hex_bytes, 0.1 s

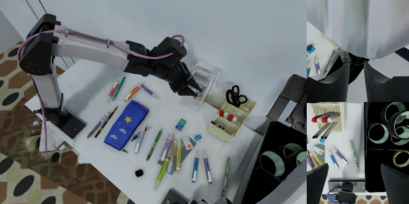R 319 399 161, 29 87 40, 82 -1 -57, 87. L 152 545 353, 78 63 7, 59 -76 29, 22. Camera 717, 0 87 49, 100 0 0

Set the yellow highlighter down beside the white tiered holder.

80080080080080080000074C8297AF8017EF835BE6
